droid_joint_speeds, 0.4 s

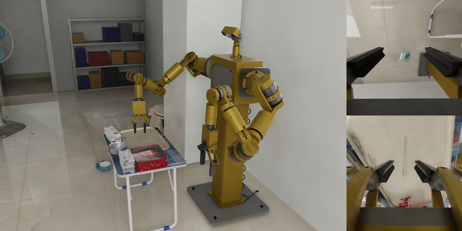R joints -41 76 80 -76 19 123 127, 492 -271 48, 0 0 -100, -96 27 0, 52. L joints 34 49 -63 -115 -77 134 -68, 355 476 123, 2 -2 -100, -2 -100 2, 91. Camera 941 1613 866, -32 -88 -34, -94 34 0

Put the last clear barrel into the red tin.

[-0.01, 0.00, 0.01, 0.01, 0.00, 0.00, 0.01, 0.44, 0.00, 0.00, 0.00, 0.00, 0.00, 0.00, 0.00, 0.00]
